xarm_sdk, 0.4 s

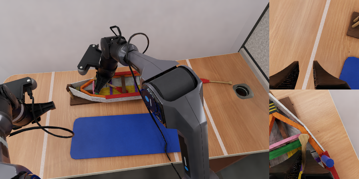R 415 74 69, 20 28 -94, 90 -43 7, 6. L 254 290 122, 30 16 -94, 32 -95 -6, 23. Camera -31 6 646, 56 -7 -83, -12 -99 0
right.set_servo_cartesian([415.3, 73.6, 69.3, 175.7, -19.7, 66.2])
right.set_gripper_position(53)
left.set_servo_cartesian([254.0, 290.4, 121.5, -176.1, -19.8, 17.1])
left.set_gripper_position(193)

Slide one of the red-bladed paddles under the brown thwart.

right.set_servo_cartesian([408.5, 58.0, 65.5, 175.6, -16.1, 65.4])
right.set_gripper_position(0)
left.set_servo_cartesian([254.1, 290.3, 121.5, -176.2, -19.9, 17.2])
left.set_gripper_position(198)
